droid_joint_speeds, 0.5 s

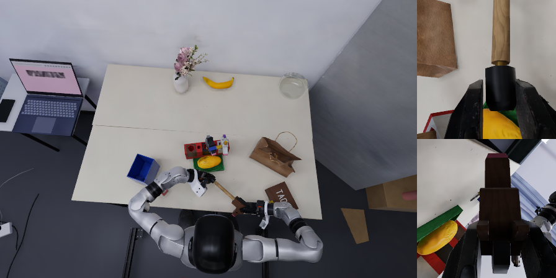R joints -13 -98 50 -20 -93 -8 -57, 148 -127 99, 2 93 -38, -63 30 71, 26. L joints -53 64 -52 -11 -9 -21 -45, 250 16 126, 7 -81 -58, -56 45 -69, 22. Camera 66 27 1124, 35 2 -93, 8 -100 1

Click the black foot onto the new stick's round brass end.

[0.00, 0.00, 0.00, 0.00, 0.00, 0.00, 0.00, 1.00, 0.00, -0.01, 0.00, -0.04, 0.01, 0.05, 0.01, 1.00]
